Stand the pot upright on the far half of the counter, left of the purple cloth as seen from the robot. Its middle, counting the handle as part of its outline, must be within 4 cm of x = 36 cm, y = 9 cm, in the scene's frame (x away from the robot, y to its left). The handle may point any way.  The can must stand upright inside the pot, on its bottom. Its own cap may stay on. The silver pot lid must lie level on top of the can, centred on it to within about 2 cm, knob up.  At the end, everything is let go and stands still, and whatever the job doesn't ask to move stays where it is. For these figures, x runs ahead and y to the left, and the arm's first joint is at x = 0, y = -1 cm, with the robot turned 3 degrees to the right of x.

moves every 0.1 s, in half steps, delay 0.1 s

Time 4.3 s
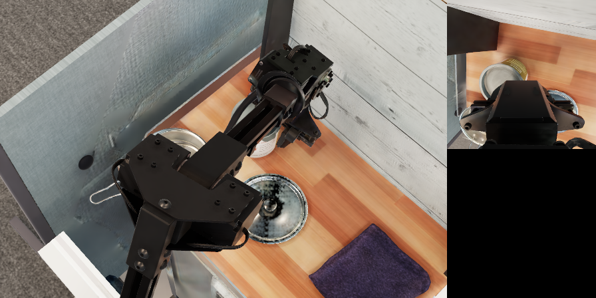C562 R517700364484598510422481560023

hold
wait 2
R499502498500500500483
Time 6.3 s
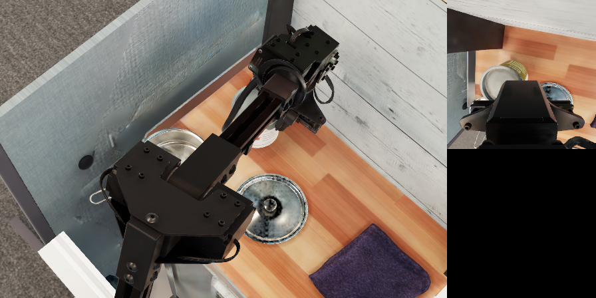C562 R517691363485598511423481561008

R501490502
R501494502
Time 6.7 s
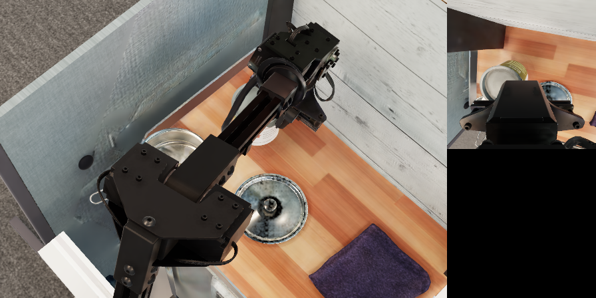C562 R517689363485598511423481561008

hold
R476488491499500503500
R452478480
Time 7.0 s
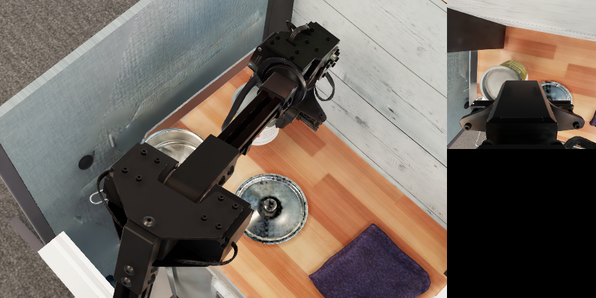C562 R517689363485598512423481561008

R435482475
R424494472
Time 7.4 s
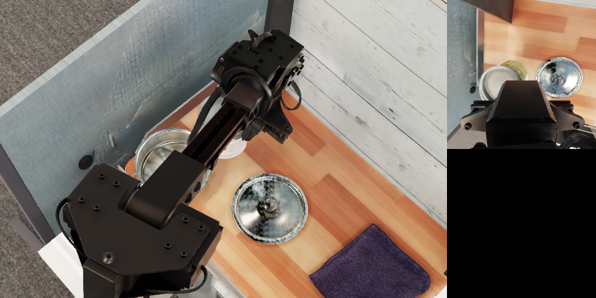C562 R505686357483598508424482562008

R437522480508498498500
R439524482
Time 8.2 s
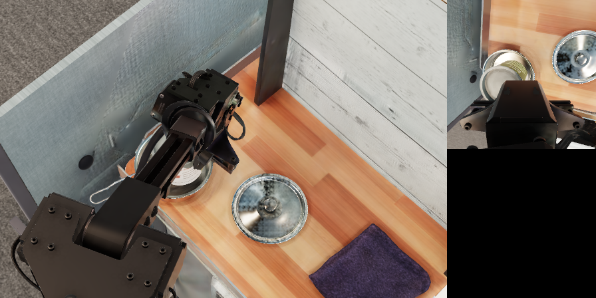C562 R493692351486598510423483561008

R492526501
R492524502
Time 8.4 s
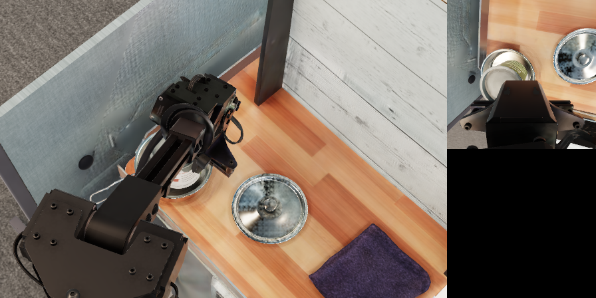C562 R492694351486599510423483561008

R492524501
R492524501
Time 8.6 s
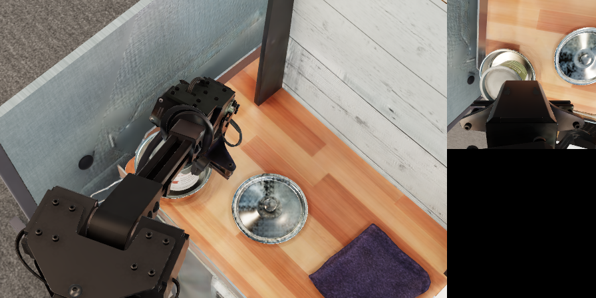C562 R492696351486598510423483561008

R494520502500498500500
R495514504
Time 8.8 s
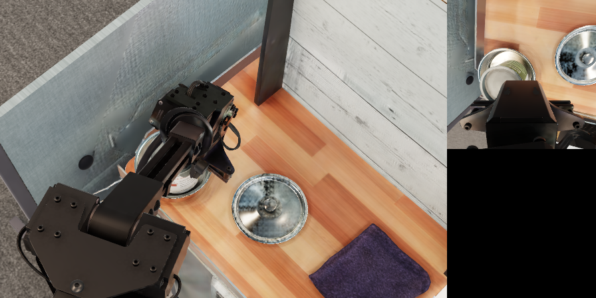C562 R492697351486599509423483561008

R497510503
R497508503
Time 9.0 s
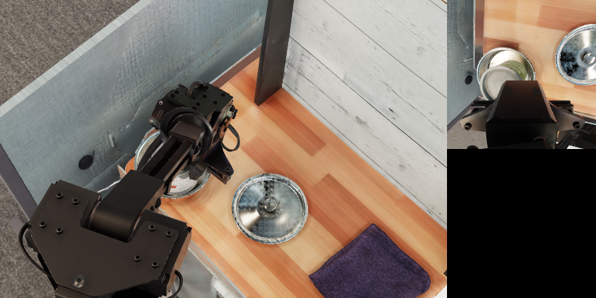C562 R491698351485599509423483561008

R497508503
R499508503
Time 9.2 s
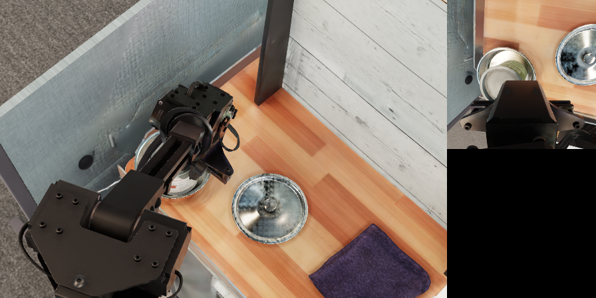C562 R491698351485599509423483561008

R496506501
R498504501
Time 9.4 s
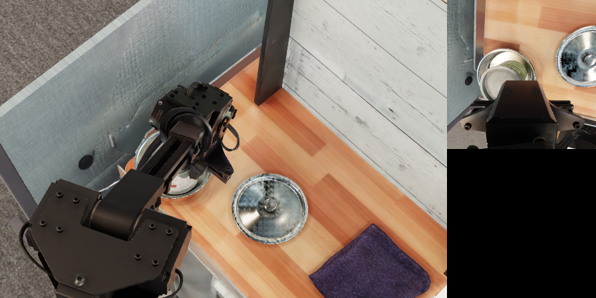C562 R491698351486599509423483561008

hold
hold
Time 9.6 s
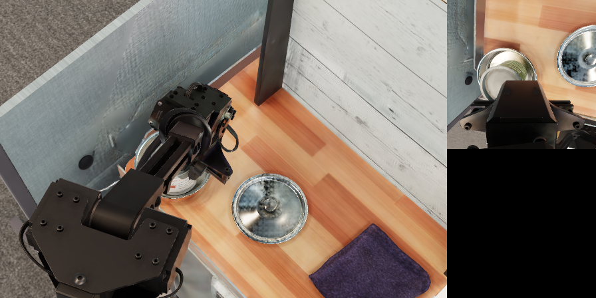C562 R491698351486599509423483561008

hold
R501494502502500499532
R501488504502500499532
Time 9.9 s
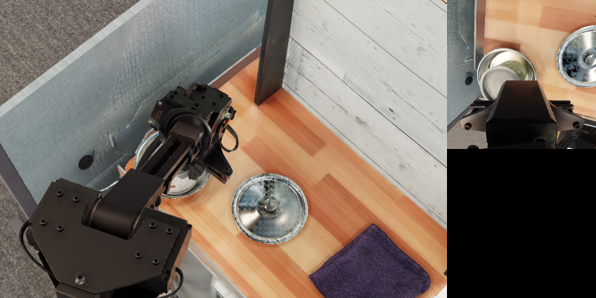C562 R491698351485598509423483561013

R494472502501504497520
R487456500499508496500
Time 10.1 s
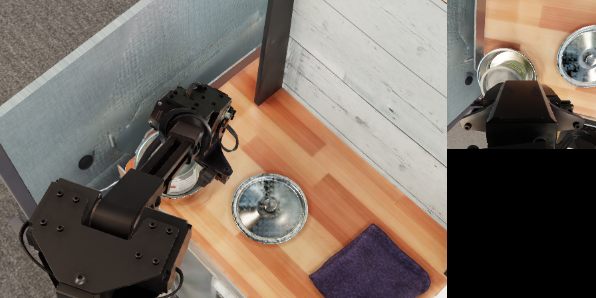C562 R491698351486598510423483561037

R466466492494518494500
R449480485489526493500
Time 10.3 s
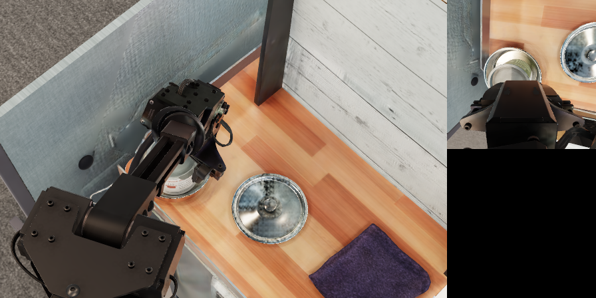C562 R489695352487598512427483566038

R439492486489524491500
R439502486489522491500
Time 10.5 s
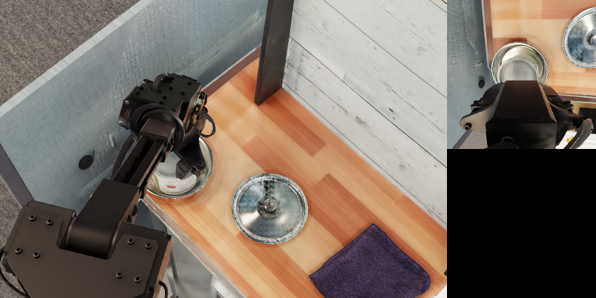C562 R484694352491599511435486575038

R445512486489518491500
R456516487489516493500
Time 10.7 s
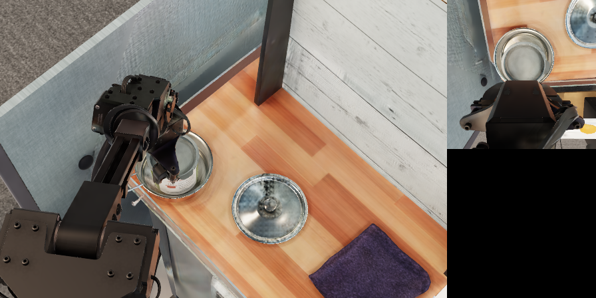C562 R478694351494599508443490581038

R467520489490512495500
R480512492492506494500
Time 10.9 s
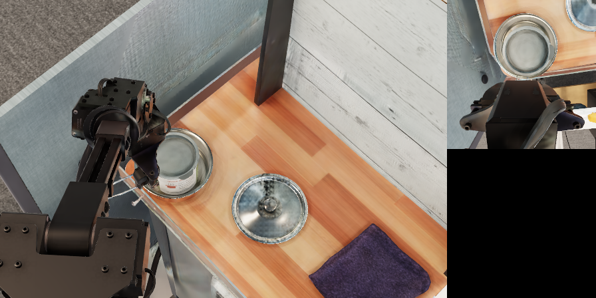C562 R474695350495600505448493585038

R492516494494504496500
R494518494494506496500
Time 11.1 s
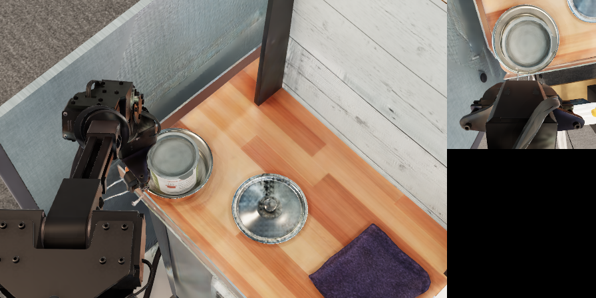C562 R472696349497600503450495586038

R496518495496506495500
R497518497497504497500
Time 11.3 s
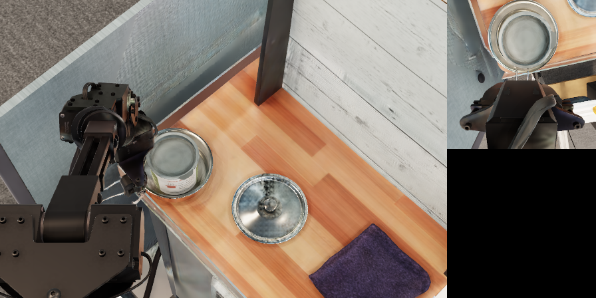C562 R471698349497600502452497588038

R499516496497504497500
R499516498497506497500
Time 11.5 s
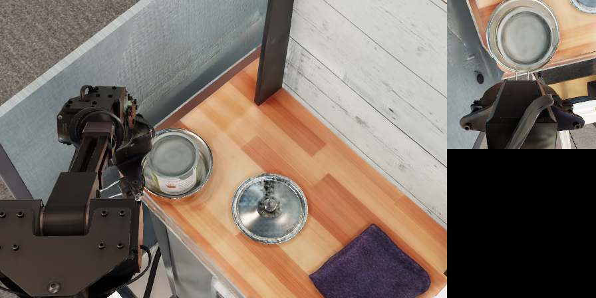C562 R471700348498600501453498588038

R499516496497506497500
R501510497
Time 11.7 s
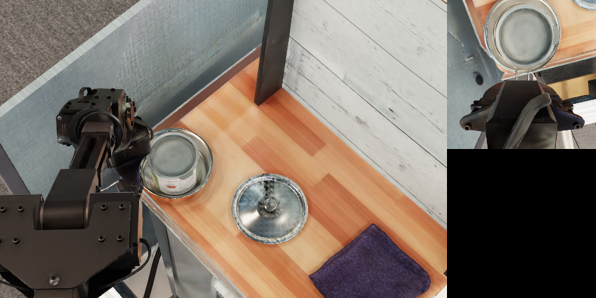C562 R470701348498600500455499589038

R502504499
hold
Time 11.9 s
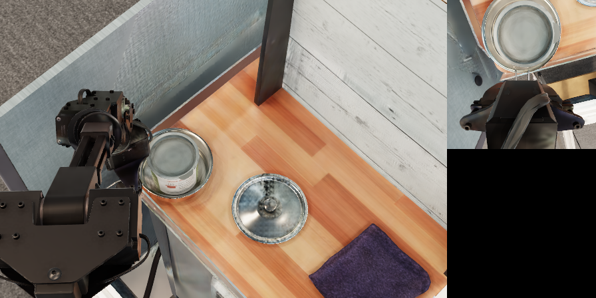C562 R470702348498600500456499590038

hold
R504500499
R504500499
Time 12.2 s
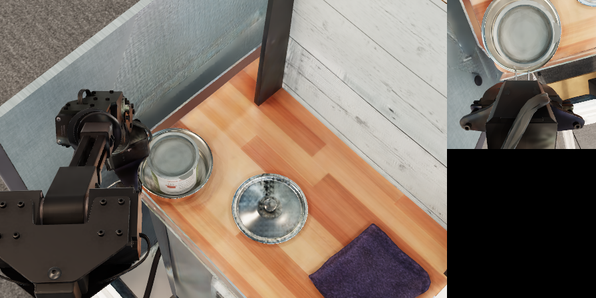C562 R470702348498600500456500590038

hold
hold
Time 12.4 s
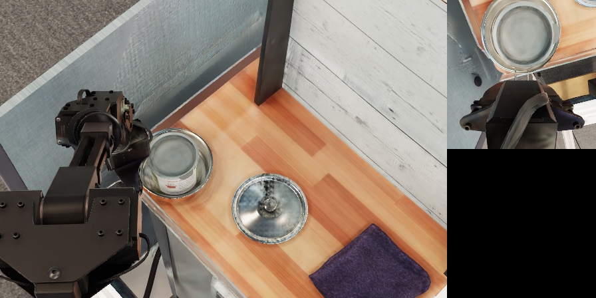C562 R470702348499600500456500590038

R503506501501500497500
R503512501
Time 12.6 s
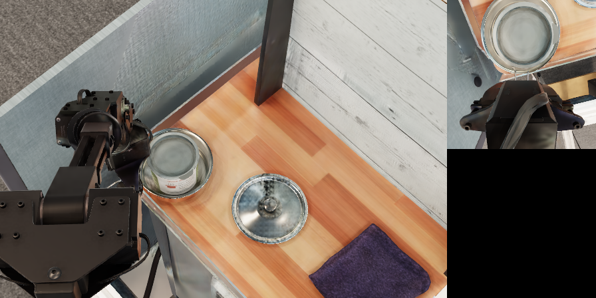C562 R471702348499600500456500590038

R501516497499498498500
R503516497
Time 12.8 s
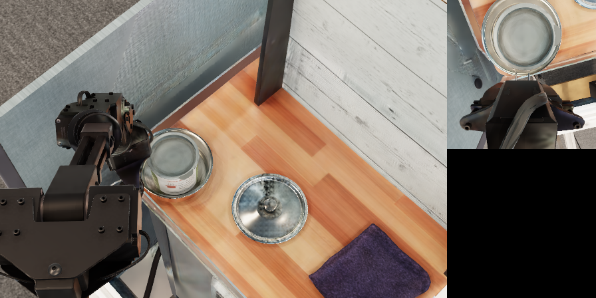C562 R471703349500600501456499590038

R503516497
R501514497
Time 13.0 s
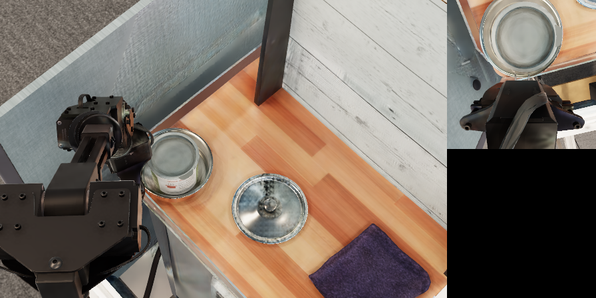C562 R471705349501600501456500590038

R501510497
R501504497
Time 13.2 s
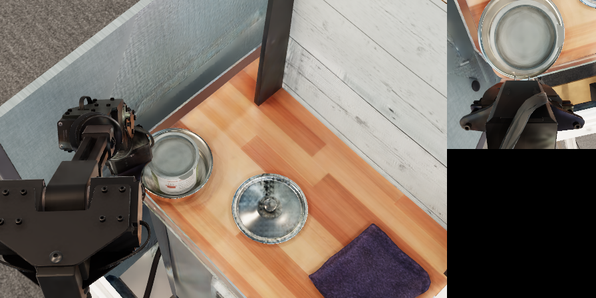C562 R471706348501600501456500590038

hold
hold
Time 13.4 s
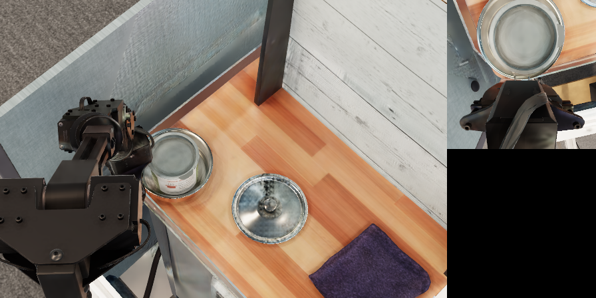C562 R471706348501600500456500590038

R501502497500500500470
R501502497499500498470
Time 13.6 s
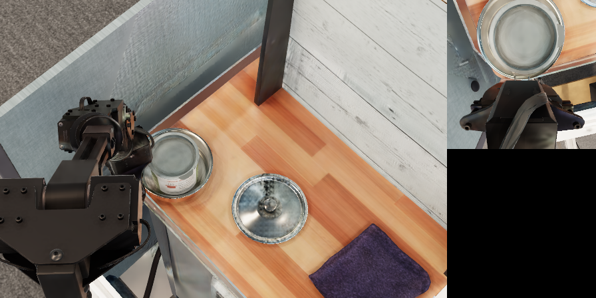C562 R471706348501600501456500590032

R502500499499500498483
R500500500500500500490
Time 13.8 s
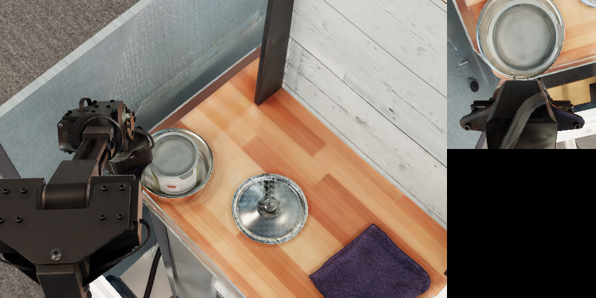C562 R471706348501600501456500590020

R500500500500500500490
R500500500500500500490
R501482502
R500460506503500501490
R502450508
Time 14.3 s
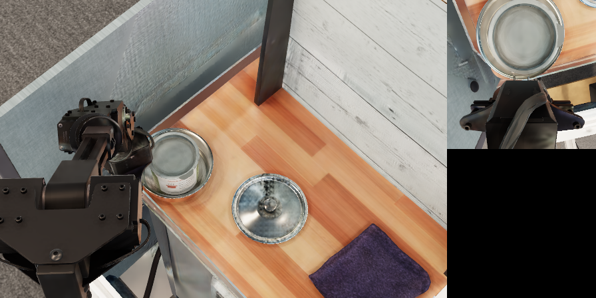C562 R471706348501600500456500590020

R503444501
R502460506
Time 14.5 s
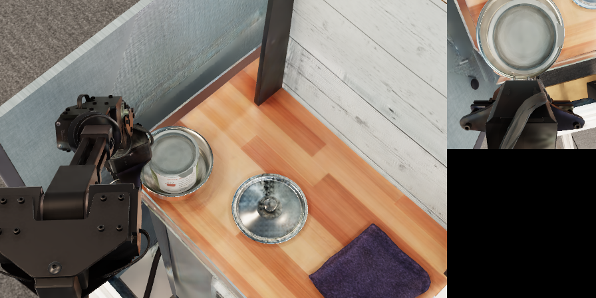C562 R471703348501600500456501590020

R499478504
R501488502
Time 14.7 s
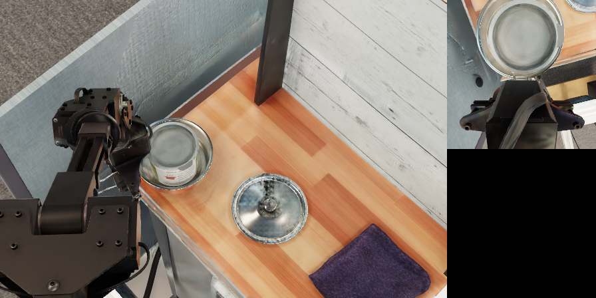C562 R471700348501600501456499590020

R500490500
R499490498
R500490500
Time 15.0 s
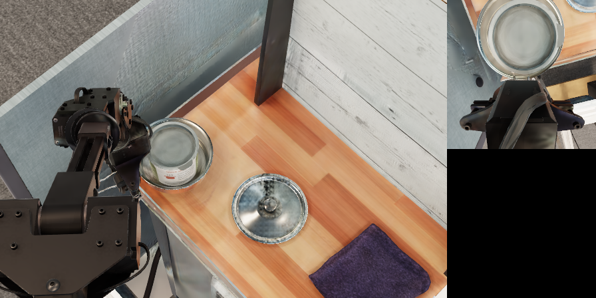C562 R471700348501600501456500590020

R501492502
R501496502
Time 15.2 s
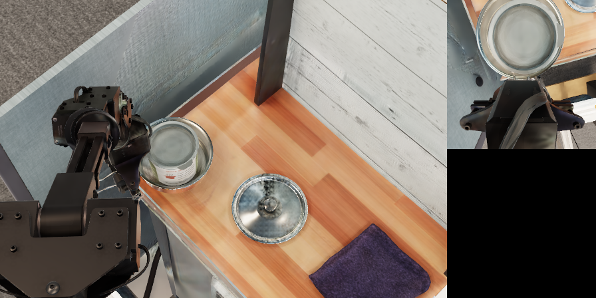C562 R471699348501600501456500590020

hold
hold
